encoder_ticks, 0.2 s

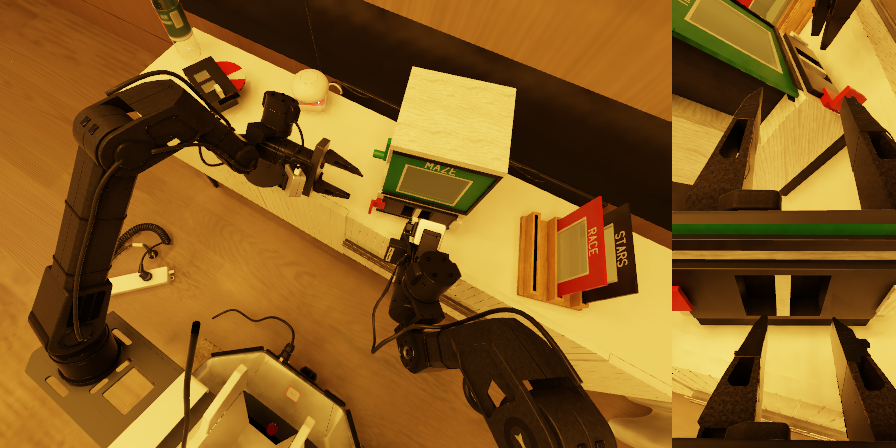R joints 39 122 -54 -74 -26 -9, 459 -50 345, 89 24 -39, 26 -97 0, 36. L joints -10 114 -69 -37 -67 91, 448 105 400, 17 -97 -14, -58 1 -81, 46. Camera 183 -33 919, 32 21 -92, 54 -84 0
2494,3439,1438,1208,1756,1951,36,1937,3341,1267,1630,1281,3084,46

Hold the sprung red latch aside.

2492,3442,1442,1222,1757,1951,36,1941,3380,1251,1616,1266,3186,46
